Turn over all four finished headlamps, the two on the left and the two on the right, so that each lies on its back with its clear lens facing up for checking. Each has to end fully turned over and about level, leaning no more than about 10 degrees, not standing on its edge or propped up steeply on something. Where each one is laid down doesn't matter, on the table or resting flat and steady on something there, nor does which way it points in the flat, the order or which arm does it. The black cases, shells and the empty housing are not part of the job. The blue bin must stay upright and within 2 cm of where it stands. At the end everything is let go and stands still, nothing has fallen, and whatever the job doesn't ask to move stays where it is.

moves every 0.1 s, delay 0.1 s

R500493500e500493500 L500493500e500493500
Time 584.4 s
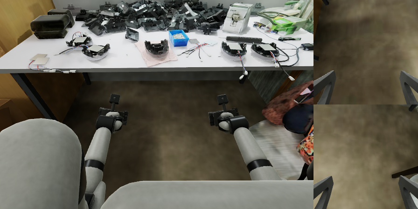C545 R583654385514564575597476503089e574600267 L445653385489564576598519497089e454601267

R501486499e500486499 L502486500e500486500
R501480499e500480499 L502480500e500480500
R501479499e500478500 L501479500e500478500
R501478500e500478500 L501479500e500478500
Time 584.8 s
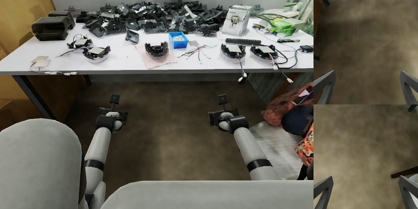C545 R583655383514564575597476502089e574602265 L445654383489564576598519497089e454603265

R501479500e499478500 L502478500e500478500
R500479499e499478500 L502478500e500478500
R501478499e500478499 L501479500e500478500
R501478499e500478499 L501478500e500478500
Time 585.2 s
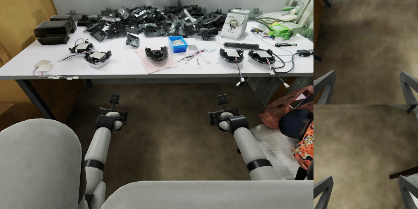C545 R590656388514564575597476503089e581604270 L452655388489564576598519498089e461604270

R501478500e500478500 L502478500e500478500
R501478500e500478500 L501479500e500478500
R501478499e500478499 L501479500e500478500
R501478499e500478499 L502478500e500478500
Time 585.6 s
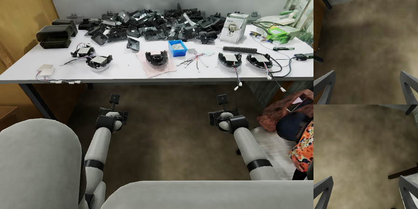C545 R587653384513564575597476504089e580601266 L449653382488564576598519499089e460601264

R501478499e500478500 L502478500e500478500
R501478500e500478500 L501478500e500478500
R500478500e499478500 L501478500e500478500
R500478500e499478500 L501479500e500478500
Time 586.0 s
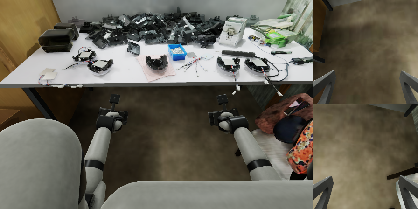C545 R583653386513564575597476503089e575601269 L445652386489564576598519498089e455601267

R501478499e500478499 L501479500e500478500
R502478499e500478499 L502478500e500478500
R501478499e500478499 L502477500e500478500
R501478500e500478500 L502478500e500478500
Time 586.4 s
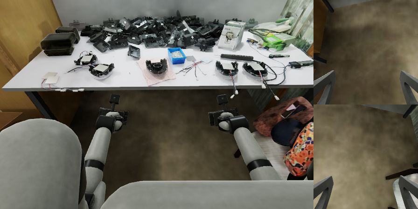C546 R584655385513564575597476503089e576603267 L446654385489564576598519498089e456603266

R501478500e500478500 L501479500e500478500
R501479499e500478500 L501479500e500478500
R501478499e500478500 L502478500e500477500
R501478499e499478500 L502478500e500477500
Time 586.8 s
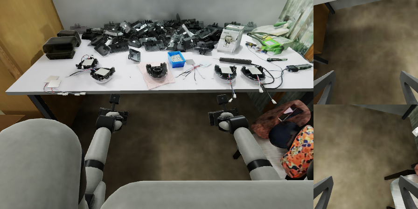C546 R582652379514564575597476502089e572600262 L444651381490564576598519497089e452600262

R500482500e499482500 L501482500e500482500
R501490499e500489500 L501489500e500489500
R501496499e500495500 L501496500e500494500
R501500499e499496500 Le501496500
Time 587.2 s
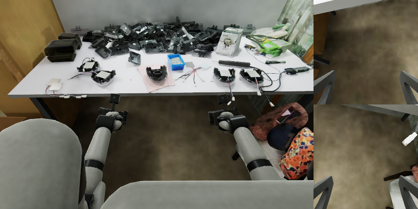C545 R579655384514564575597477502089e569603265 L441654385490564576598519497089e448603266

Re499497500 Le501496500
Re499497500 L502499500e501496501
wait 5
R512482485501502499460 L493483486501502502460
R524464472503505497460 L485467472503504503460
R537455463505508494465 L477459461504506506466
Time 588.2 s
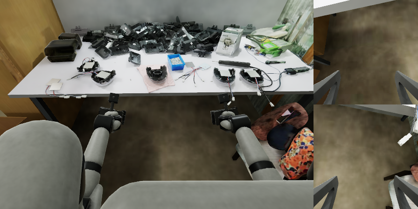C545 R582646380517561577597475499055e570604260 L439646381491561578598521495055e444603259

R540461458503510493486 L473464456503506508486
R540462459503510493500e496507465 L474464457504508508500
R542460463504510493500e493506470 L472463458504508508500
R541465467503507496500 L471467461502506506500
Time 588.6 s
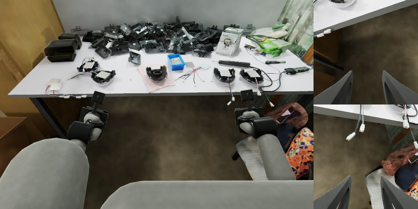C545 R600628365535554577592465482040e573606247 L425629365490555583594533489041e434602242

R538470471501504498500 L476471466501505504500
R522483483 L488486480500503501500
R504495495 L500499492
R495503500 L506504498
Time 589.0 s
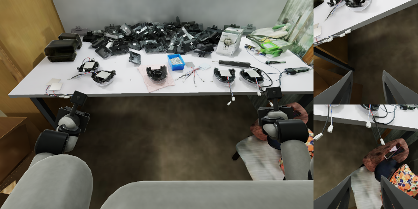C545 R611620357540552576590463478040e574606242 L418621356491554584592537487041e429599231

R497502499 L503500500
R498502499 L502500500
R498502499 L502500500
R498501500 L503500500
R498501500 L502500500
R498501500 L502500500
R498500500 L502500500
R497500500 L502500500
L502500500
hold
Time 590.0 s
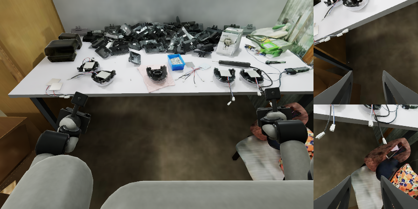C545 R611620357540552576590464478040e574607242 L419621356491554584592536486041e429599231

hold
hold
hold
hold
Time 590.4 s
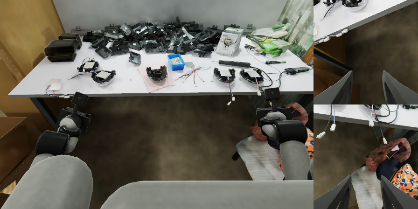C545 R610621357539552576591464478040e574607242 L419621356492554584592536486041e429599232

hold
B505501500
B510502500
B514504500
B517505500
B518505500
B518505500
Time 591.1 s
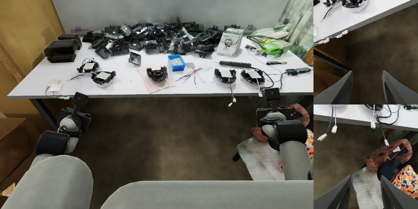C545 R619620358538553576591464479040e584605242 L428620356491554584592536486041e439597231

B518505500
B518505500
B519505500
B519505500
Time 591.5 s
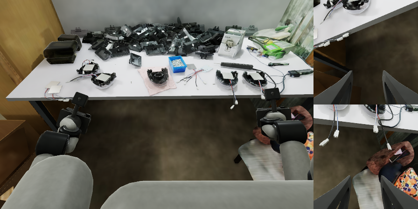C545 R617622360538553576591464479040e582607244 L426622357491554584592536487041e437599232

B519505500
B518505500
B518505500
B518505500
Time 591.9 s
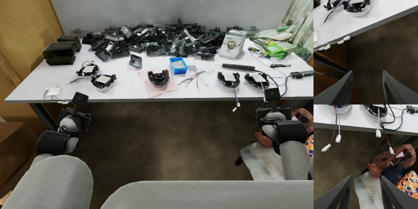C545 R616621360539553576591464479040e581606244 L425621358491554584592536486041e436598233

B518505500
B519505500
B519505500
B518505500
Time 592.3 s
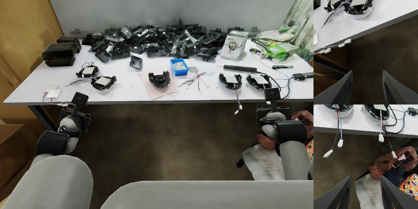C546 R614623357538553576591464479040e579609241 L423624354491554584592536487041e435601229

B518505500
B518505500
B518505500
B518505500
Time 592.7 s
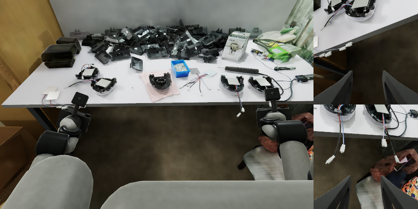C545 R616623356539553576591464479040e581608240 L425623354491554584592536486041e436601229

B518505500
B518505500
B519505500
B519505500
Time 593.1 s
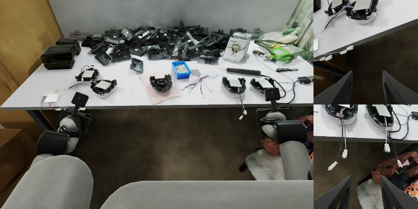C545 R613619357538553576591464479040e578604241 L422619355491554584592536486041e433596230

B519505500
B519505500
B518505500
B518505500
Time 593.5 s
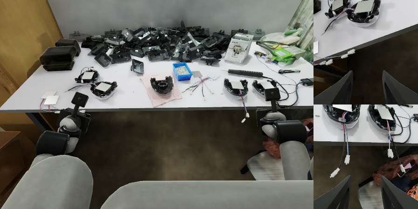C545 R616618359538553576591464479040e582603243 L425618356491554584592536487041e437596231

B518505500
B518505500
B518505500
B518505500
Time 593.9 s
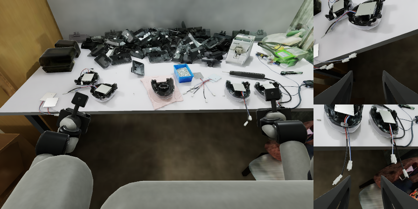C546 R616621359538553576591464480040e582607243 L425622355491554584592536487041e437599230

B518506500
B518506500
B519505500
B519505500
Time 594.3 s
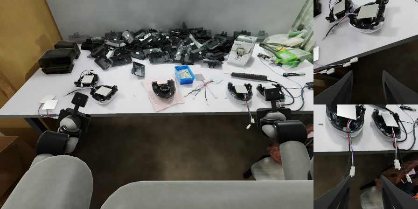C545 R616621360539553576591464478040e581607244 L425621359492554584592536486041e436599234

B519505500
B518505500
B518505500
B518505500
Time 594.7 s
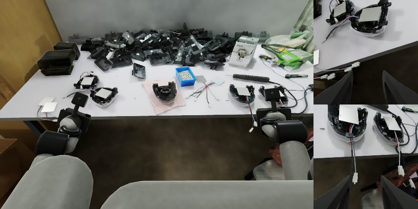C546 R616623356538553576591464479040e581609240 L425623353491554584592536487041e436601228

B518505500
B518505500
B518505500
B518505500
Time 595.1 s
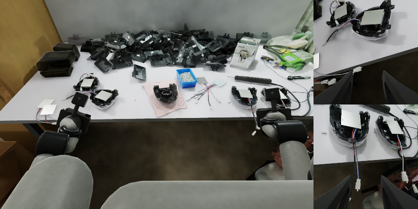C545 R614621358538553576591464479040e579606243 L423621356491554584592536487041e435599231

B519505500
B519505500
B519505500
B518505500
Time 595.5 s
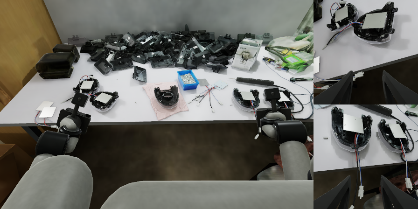C545 R616619361538553576591464479040e582605245 L425620358491554584592536487041e437597233

B518505500
B518505500
B518505500
B518505500
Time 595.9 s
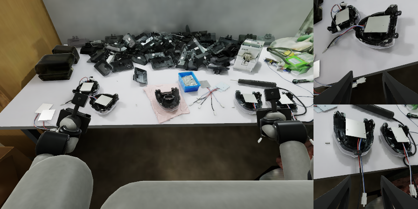C545 R615621361538553576591464479040e580606245 L423621358491554584592536487041e435598233

B518505500
B518505500
B519505500
B519505500
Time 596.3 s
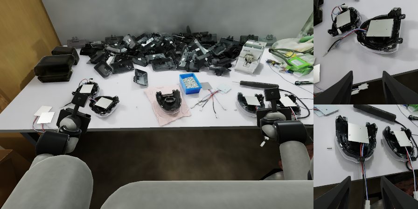C545 R617619358539553576591464479040e581605242 L426619356492554584592536486041e437597231

B519506500
B519506500
B518505500
B518505500
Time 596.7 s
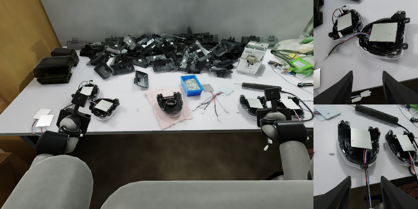C546 R614624361538553576591464480040e579610244 L422625357491554584592536487041e435602232

B518505500
B518505500
B518505500
B518505500
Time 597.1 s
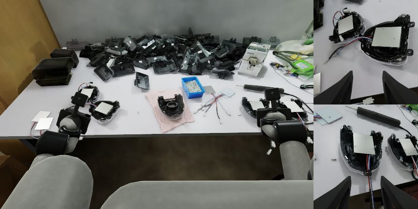C545 R612619357538553576591464479040e577605241 L421620355491554584592536487041e433597229

B518505500
B514504500
B509503500
hold
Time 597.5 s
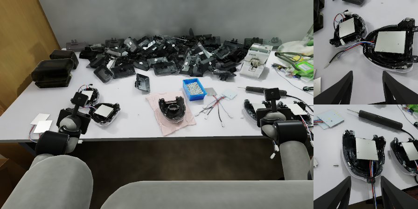C546 R616620359538553576591464479040e582606242 L425621356491554584592536487041e437598230

hold
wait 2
R499510502496497491500 L502510502501509510500
R498521504493494482500 L503522503501519520500
R501525503490493477500 L501530500499523524500
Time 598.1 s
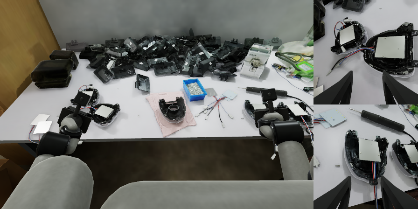C546 R614625359540552575588454486040e585604242 L427622358496549587584548477041e433595230

R504518502489493477500 L500526499500523524500
R504513503489493476500 L502517501502524525500
R505508505490494476500e514490511 L502518501503523525500
R505508504488494477500e511491513 L501516501504522525500
